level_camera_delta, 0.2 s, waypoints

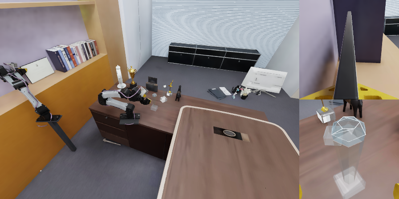R -25 726 895, 76 43 49, 55 0 -84, 83. L -1307 556 1183, 32 0 95, 95 3 -32, 10. Camera 908, 0 64 77, 100 1 0

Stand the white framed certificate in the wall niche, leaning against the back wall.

R500501500500501499499 L501504499498501497490
